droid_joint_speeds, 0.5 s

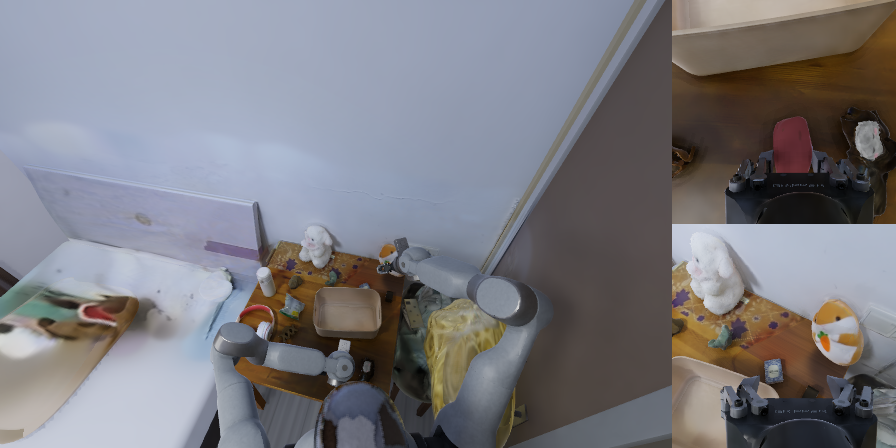R joints -110 -66 51 91 151 -23 10, 647 -220 317, 53 11 -84, 19 -98 -1, 80. L joints -8 -66 85 -109 -134 2 -64, 370 -16 31, 32 -10 -94, -30 -95 0, 44. Camera -63 31 1343, 69 -4 -72, -8 -100 -2

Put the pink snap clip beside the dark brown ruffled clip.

[0.00, 0.00, 0.00, 0.00, 0.00, 0.00, 0.00, 0.21, 0.05, -0.01, 0.02, 0.05, 0.05, -0.01, 0.03, 1.00]
